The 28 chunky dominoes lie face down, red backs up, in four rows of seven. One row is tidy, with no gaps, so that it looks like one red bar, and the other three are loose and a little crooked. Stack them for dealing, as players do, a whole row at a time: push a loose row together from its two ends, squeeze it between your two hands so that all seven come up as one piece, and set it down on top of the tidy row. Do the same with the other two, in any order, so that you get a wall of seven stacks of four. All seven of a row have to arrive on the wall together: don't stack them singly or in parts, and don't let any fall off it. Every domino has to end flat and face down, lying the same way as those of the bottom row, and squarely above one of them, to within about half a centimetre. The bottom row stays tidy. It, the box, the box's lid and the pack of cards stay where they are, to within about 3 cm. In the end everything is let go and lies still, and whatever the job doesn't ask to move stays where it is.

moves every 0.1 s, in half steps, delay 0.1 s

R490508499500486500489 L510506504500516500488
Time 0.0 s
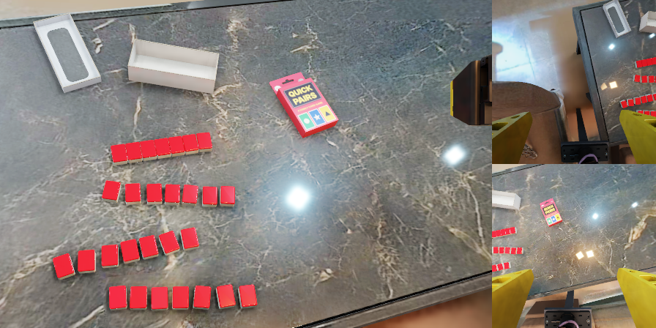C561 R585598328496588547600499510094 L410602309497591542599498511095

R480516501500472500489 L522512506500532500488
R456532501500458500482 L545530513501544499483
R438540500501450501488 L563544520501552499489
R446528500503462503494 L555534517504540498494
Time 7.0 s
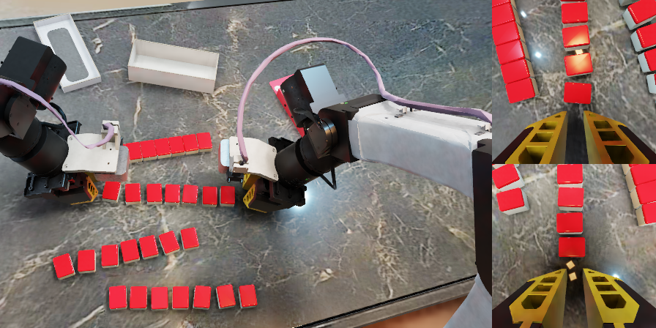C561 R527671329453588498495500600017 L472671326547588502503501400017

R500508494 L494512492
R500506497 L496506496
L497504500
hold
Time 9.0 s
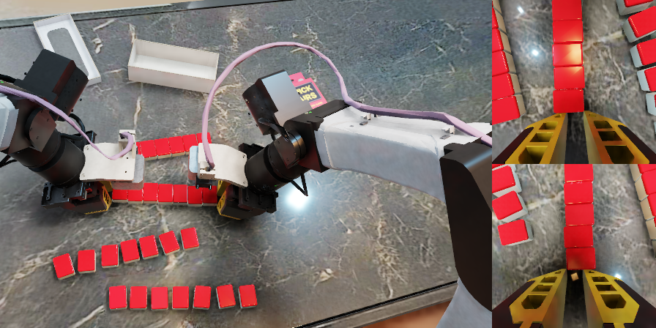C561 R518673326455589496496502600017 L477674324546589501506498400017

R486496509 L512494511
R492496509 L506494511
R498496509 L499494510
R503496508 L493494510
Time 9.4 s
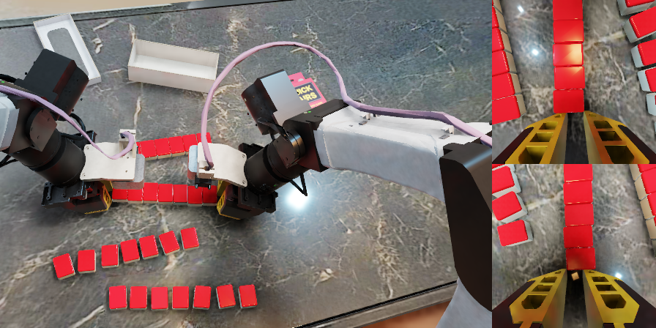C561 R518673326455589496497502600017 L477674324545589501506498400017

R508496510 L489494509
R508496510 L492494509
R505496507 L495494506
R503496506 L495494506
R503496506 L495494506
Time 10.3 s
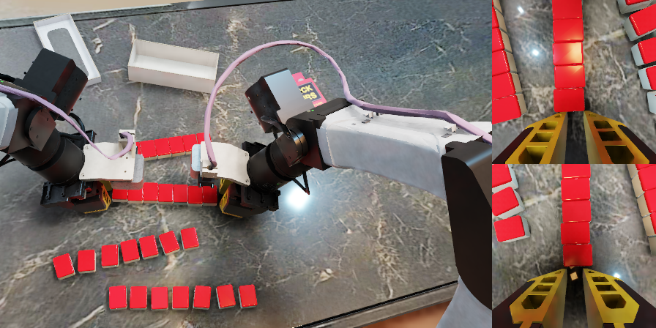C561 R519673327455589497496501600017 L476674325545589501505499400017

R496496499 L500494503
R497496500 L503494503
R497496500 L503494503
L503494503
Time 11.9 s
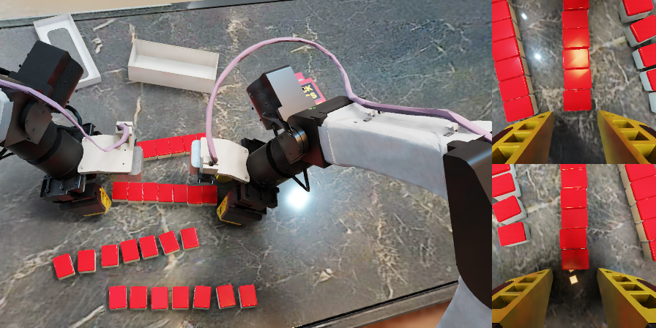C561 R517672328451587497495501600050 L477672327550587502504500400046

R484508494497498516500 L517510494498496485500
R485512492497498516500 L518510495496494483500
R484514491495498517500 L521514492496494480500
R488512492496498513500 L517512494496494486500
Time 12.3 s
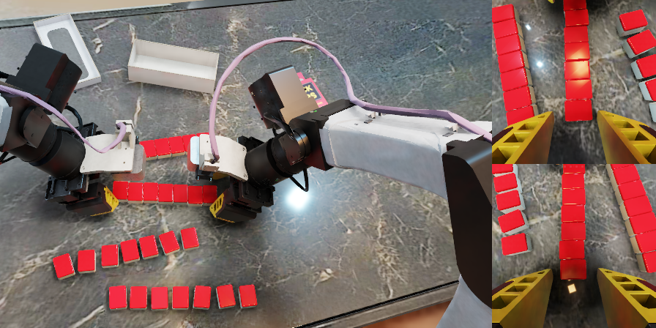C561 R514671328444583496493500600050 L480671327556582503504501400046

R491510495496498507500 L510512495498496490500
R497510494 L504512496497496494500
R500512494 L501514493497496497500
R501512496 L500516492496496499500
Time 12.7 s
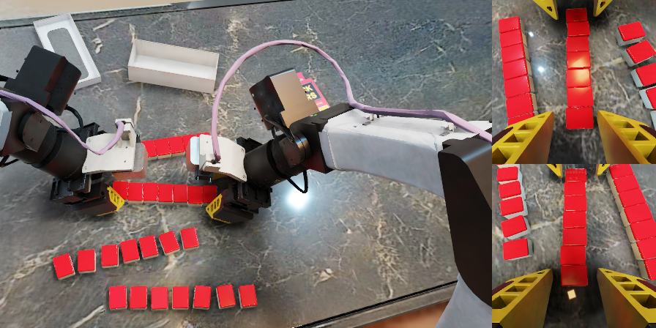C561 R513671328440580496492500600050 L482671327561579504505501400046

R501512496 L498516490494496500500
R501512496 L500512492
R503508497 L501508496
R503504497 L500506497
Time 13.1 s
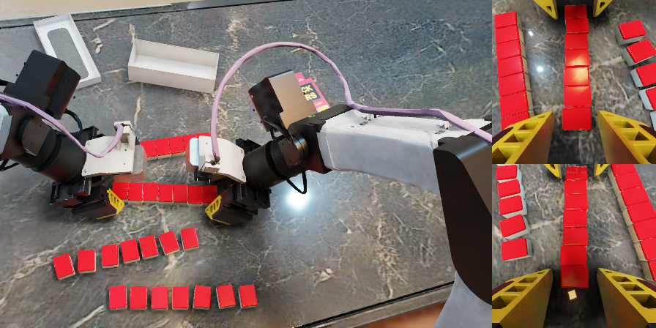C561 R513672328440580495492501600050 L481672327561579504507500400046

R503502497 L500504497
hold
hold
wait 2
R500500500500500500471 L501500499500500500474
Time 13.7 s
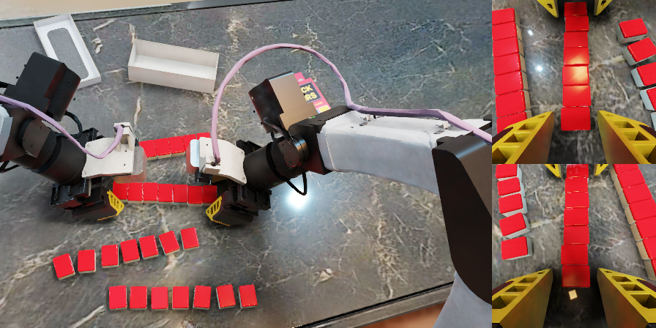C561 R513672328440580494492501600050 L481673326561579504507499400046

R500500500500500500471 L501500499500500500474
R500500500500500500484 L500500500500500500486
R500500500500500500493 L500500500500500500492
R500500500500500500493 L500500500500500500492
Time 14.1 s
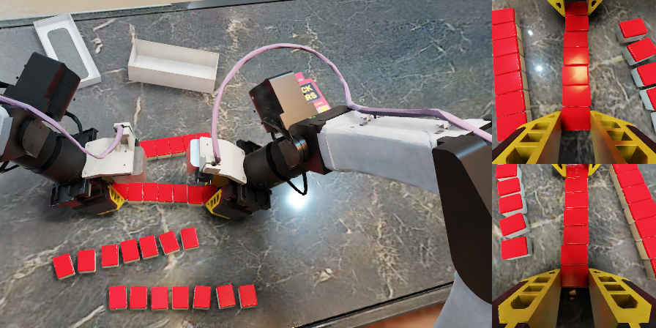C561 R513672328440580495493501600028 L481673326561579504507499400028

R500500500500500500493 L500500500500500500492
R480486501503496508490 L519488503504504493490
R462474503506492517490 L536476505506508484490
R449462505510488525490 L547466505509512478490
R438452509513486531490 L558458507511514473490
R439452507513486531490 L557458506511514473490
R439452507513486531490 L556458507511514473490
R440442510510482531490 L557444508516510474490
R438430514510478531490 L560428511520508475490
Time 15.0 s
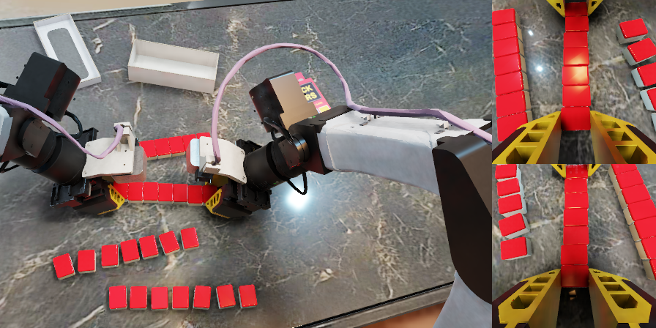C561 R513672328440580495493501600028 L481673326561579504507499400028

R442414523507468531490 L562406518521498473490
R443402527506460529490 L562384524523490475490
R442410531504460531490 L564390536523488475490
R443428521503464530490 L567408539521492476490
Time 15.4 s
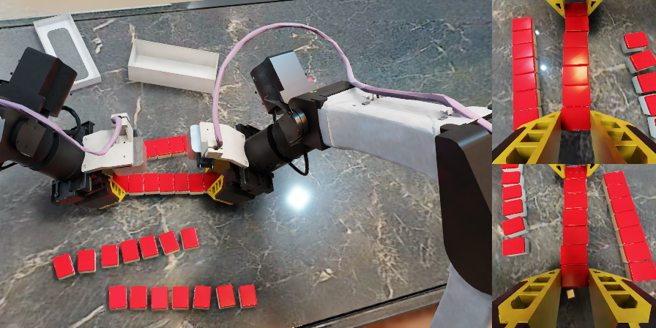C561 R513667333441580491485501599028 L481668328561579511516501401028

R444448508499468528490 L568430538519498476490
R445456501499470528490 L568434538520502478490
R443454500499472528490 L567434542521504476490
R445452499500476530490 L567432545524506476490
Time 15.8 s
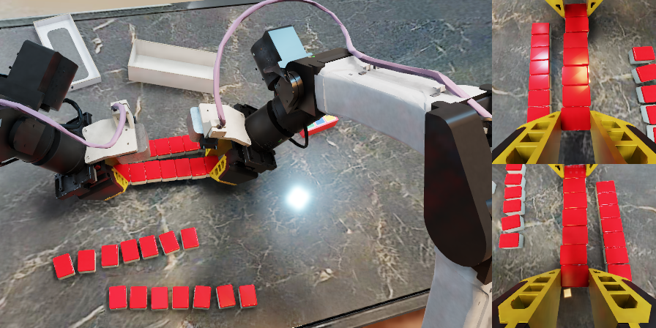C561 R513665337442580484477502597028 L482666330560579515525500403028

R443456497499478528490 L565434548526506477490
R442460496499478528490 L562436551527506476490
R439462496497478527490 L559438554529504477490
R441462490496480529490 L561436549529506477490
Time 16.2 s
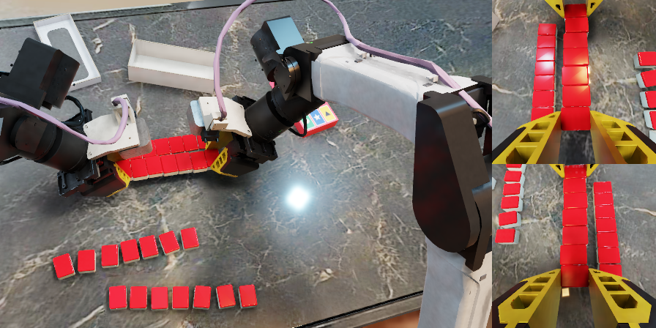C561 R513665340443580482472502596028 L482666332559579517529499404028

R441458485497482530490 L560434547529510477490
R442456480497484530490 L560432544529512477490
R442456480497486530490 L562432542529512477490
R442456480497486530490 L562432542529512477490
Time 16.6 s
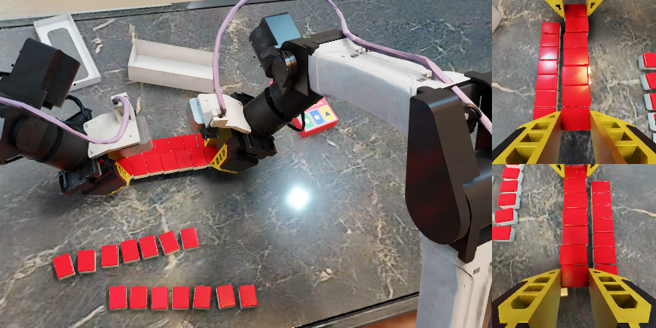C561 R512666341443580481470501595028 L482666332559579518530499405028

R442456480497486530490 L562432542529512477490
R442458480496486529490 L562432542529512477490
R442458480496486529490 L562432542529512477490
R436454488499486531490 L563430541528516475490
R427452494500486533490 L564426539527522470490
R422456505500486533490 L561430552526522472490
R420458511497486533490 L557432559526522472490
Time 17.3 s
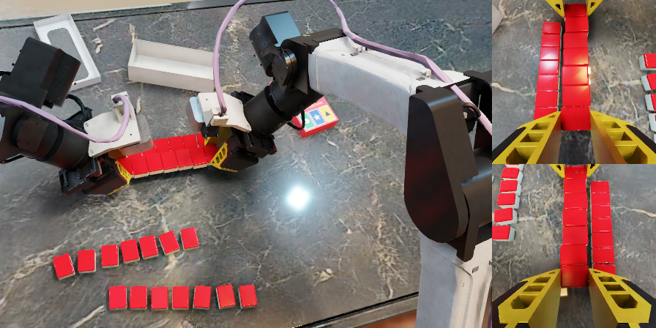C561 R512666342443580481470501595028 L482666333559579518531499405028

R422458505497486533490 L559432554524522470490
R425460497496486531490 L562434545525522469490
R427458491496484531490 L564434539523522469490
R426460492496484531490 L563434541524522470490
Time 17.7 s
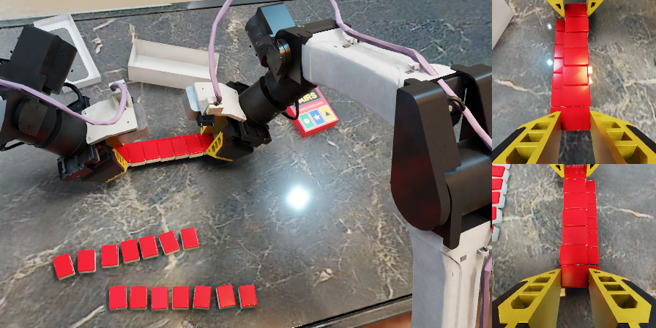C561 R510667347442580482470500595028 L480667338558579518531499405028

R426460492496486531490 L564434542524522470490
R427458485496486531490 L566434538524524470490
R427460485496486531490 L567436536524524470490
R426462487494486530490 L566436538525522469490
